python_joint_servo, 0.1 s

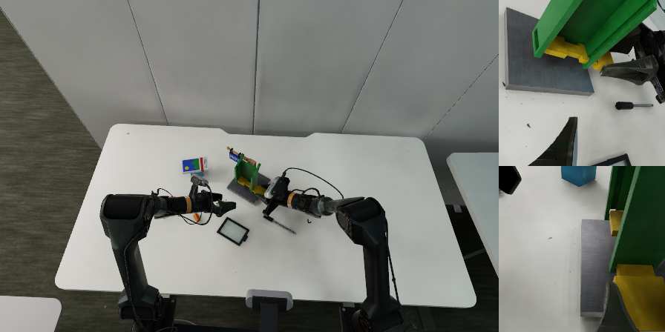R joints 23 132 -64 -50 -41 18, 423 -2 53, 44 75 -49, 87 -50 2, 36. L joints 1 117 -43 79 -59 -64, 351 126 111, 35 -83 -43, -59 -55 59, 92. Camera -80 48 1042, 53 0 -85, 4 -100 3
right.servo_j([0.408, 2.311, -1.126, -0.879, -0.720, 0.317])
right.gripper.move(0.036)
left.servo_j([0.018, 2.044, -0.754, 1.373, -1.034, -1.110])
left.gripper.move(0.092)

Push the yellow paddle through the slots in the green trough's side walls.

right.servo_j([0.417, 2.319, -1.151, -0.882, -0.707, 0.336])
right.gripper.move(0.000)
